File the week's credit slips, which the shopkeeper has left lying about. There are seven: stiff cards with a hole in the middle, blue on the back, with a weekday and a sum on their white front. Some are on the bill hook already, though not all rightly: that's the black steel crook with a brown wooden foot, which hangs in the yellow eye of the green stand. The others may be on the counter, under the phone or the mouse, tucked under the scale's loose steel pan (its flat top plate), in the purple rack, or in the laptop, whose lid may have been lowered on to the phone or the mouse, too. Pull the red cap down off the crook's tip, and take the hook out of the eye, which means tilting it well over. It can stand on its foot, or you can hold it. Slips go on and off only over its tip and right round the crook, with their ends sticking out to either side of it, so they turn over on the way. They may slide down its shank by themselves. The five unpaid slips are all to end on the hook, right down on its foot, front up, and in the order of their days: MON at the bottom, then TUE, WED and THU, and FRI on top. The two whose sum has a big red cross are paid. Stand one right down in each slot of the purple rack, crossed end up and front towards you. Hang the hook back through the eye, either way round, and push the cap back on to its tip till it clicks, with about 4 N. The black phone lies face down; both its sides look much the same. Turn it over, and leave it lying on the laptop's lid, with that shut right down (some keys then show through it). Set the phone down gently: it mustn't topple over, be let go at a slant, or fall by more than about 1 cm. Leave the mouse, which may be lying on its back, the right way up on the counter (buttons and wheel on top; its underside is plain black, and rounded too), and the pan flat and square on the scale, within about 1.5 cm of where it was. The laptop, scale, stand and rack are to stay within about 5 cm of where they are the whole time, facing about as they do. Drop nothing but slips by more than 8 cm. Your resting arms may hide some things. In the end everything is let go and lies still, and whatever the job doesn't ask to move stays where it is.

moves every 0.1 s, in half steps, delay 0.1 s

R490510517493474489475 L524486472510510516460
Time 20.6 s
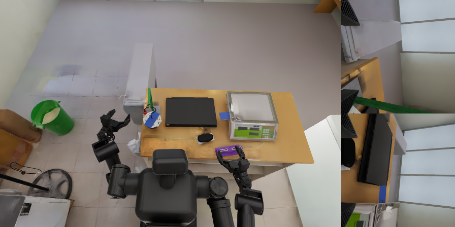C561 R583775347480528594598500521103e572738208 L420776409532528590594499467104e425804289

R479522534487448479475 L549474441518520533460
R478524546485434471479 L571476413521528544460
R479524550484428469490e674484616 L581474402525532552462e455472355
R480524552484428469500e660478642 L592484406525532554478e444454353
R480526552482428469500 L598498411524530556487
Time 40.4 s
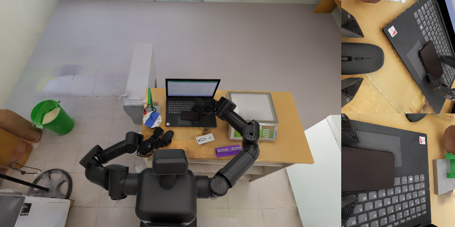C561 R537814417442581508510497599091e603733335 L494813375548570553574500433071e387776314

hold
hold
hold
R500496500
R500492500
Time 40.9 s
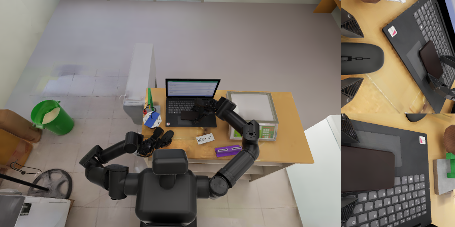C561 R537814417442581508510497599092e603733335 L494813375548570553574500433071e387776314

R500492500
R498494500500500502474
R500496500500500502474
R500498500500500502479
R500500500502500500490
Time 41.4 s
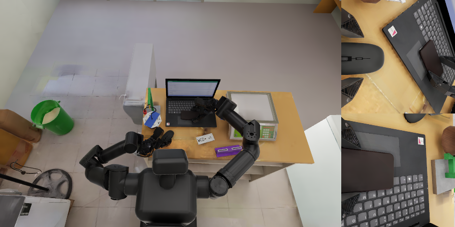C561 R537812417442581508510497599076e603732335 L494813375548570553574500433071e387776314

R500500498500500500490
R500500498500500500490
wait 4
R500468498 L493466489
R501436496502498501490 L485432481
R504406485522488507490 L503408477489500482531
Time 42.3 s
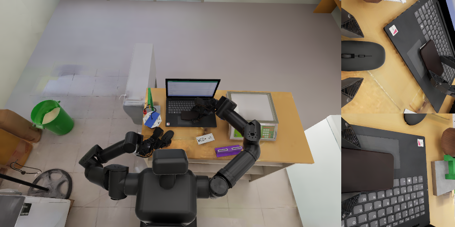C561 R537810415442581507509498600076e605731333 L493810372549571551574498432071e386774314

R507396468536480512490 L521402468476502467531
R513396443547472517490 L538402462462502454524
R514396429559466521490 L551402457455500443510
R518400422561466522490 L553408465451500442500
R518402422561466522490 L554414468449502442500e514532482
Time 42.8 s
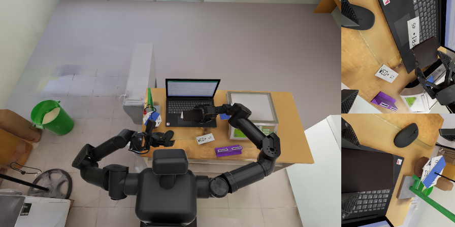C561 R539785402429567521488459590076e619728313 L503784360576558528561450439103e382770313

R519404423559464521490 L559410488450502440500e531548491
R519404423559464521490 L563408495448502438500
R519404427561466522490 L562408512446502439500
R523406426560466520490 L565408521448504438500
R522408429558468519490 L566410527449504440500
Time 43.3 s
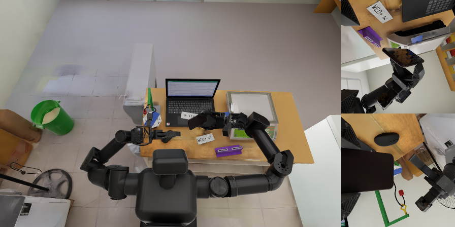C561 R542760381410537522476415547076e626730297 L519759358598516508517405474104e391780312

R520406431557468521490 L568408527449504440500
R517422444545474518490 L572440516468504462500
R513440462536480512490 L571470505488502484500
R506464482520490505490 L542484502
R502482500 L516492496
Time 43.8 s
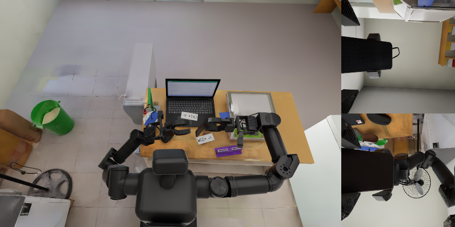C561 R546743366402517510483402504076e626728296 L535743363599484506484401502104e410792315

R500494502 L502500501
R500494502
R500492502
R500494502
R500492502
R500492502
R500494502
R500492502 L520500497
R500494502 L536500495500502498500
R500494502 L532498494
R500494502 L524496498
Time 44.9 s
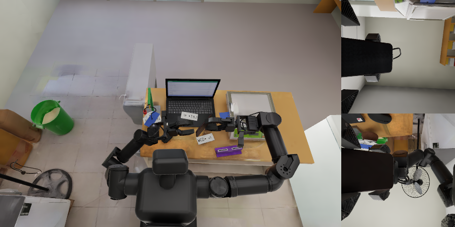C561 R546742366402517510483401503076e626728296 L540743363598483505483401502104e414793317

R500494502 L523496501
R500494502 L520496499
R500494502 L513498501500502500500
R500496502 L511498502
L513498501
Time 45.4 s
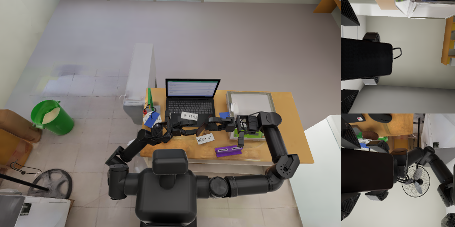C561 R546742366402517510483401502076e626728296 L545742363598483504483402503104e419794319

L514496499
L515498501
L513498501
L507498502500500500461
L500498502500500500461
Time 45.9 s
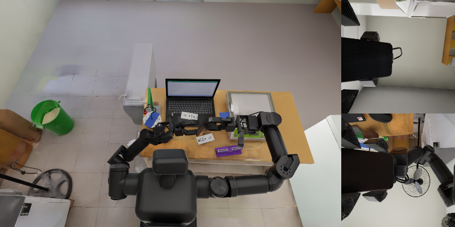C561 R546741366402517510483401502076e626728296 L548742363598483504483402503101e421794320

L500500502500500500466
L500500500500500500482
L500502500500500502490
L500502500500500502490
L500504500500498500490
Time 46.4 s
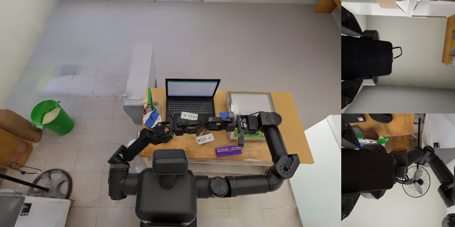C561 R546742366402517511483401502076e626728296 L548741363598483504483402503076e421793321

hold
L500504500
hold
hold
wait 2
R500498500498500500522
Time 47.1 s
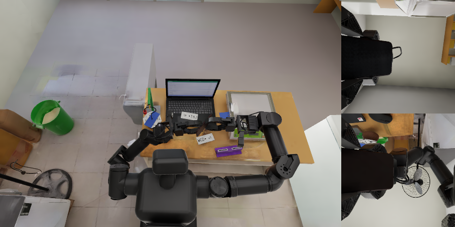C561 R546742366402517510483401502076e626728296 L548741363598482504482402503076e421794320

R500498500498500500522
R500502500500500500517 L500504502
R502510500501500498507
R504512499
R504512499
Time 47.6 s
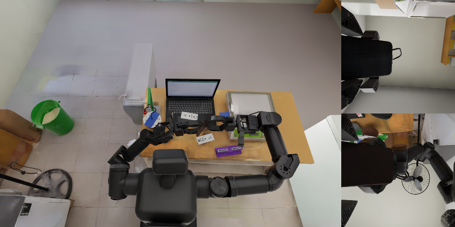C561 R546740366402515510486401502097e626728296 L548742363598483505483402502076e421794320

R502512500
R502512500
R536508495
R568502494
R573528521481514490479 L476506504521498518490
R562554545461526485479 L451514510540496536490
R547588557446534480483 L430510519552492543490
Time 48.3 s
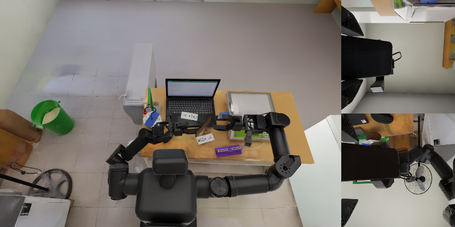C561 R556740368403517514484402511089e626728296 L545745363600492504492400494076e418791322

R532598564438538480493 L428512517555492548490
R515598562436536481500 L426522518557494550490
R508596560438536480500 L427526520557494548490
R496592559438536480500 L425542522555492548490
R485588559438536482500 L427548520557492548490
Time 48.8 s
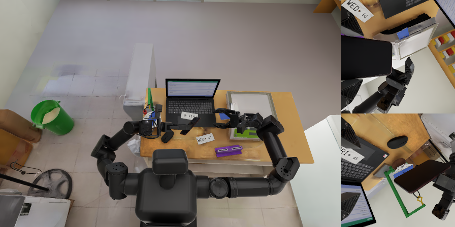C561 R563762388416545530485427567077e626729293 L527753367594532515535421450076e400775330

R467586559440534482500 L426564518555492550490
R455586562440534482500 L428574515553492551490
R445584563440532482500 L430584515553494549490
R441584564440532480500 L431586513551496547490
R445584554451526483500 L446574505538496538490
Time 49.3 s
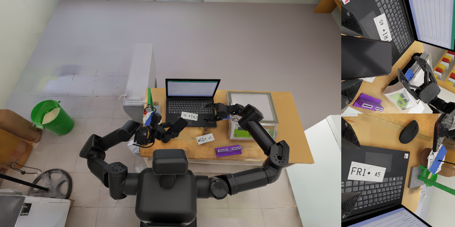C561 R554783406434571524509476597077e622725308 L508772373571555544564477427076e389766328

R451584543462520487500 L461558499527496528490
R468582522477510491500 L481530498513498513490
R477572506493500496500 L497510495
R495546495
R502524491
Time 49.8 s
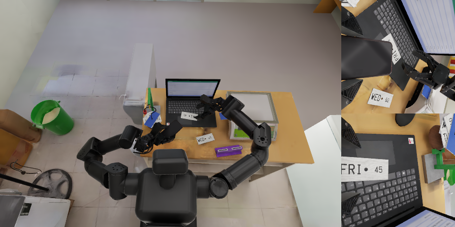C561 R543799414442580516521496598077e611724327 L501782373560558555567500426076e387766324

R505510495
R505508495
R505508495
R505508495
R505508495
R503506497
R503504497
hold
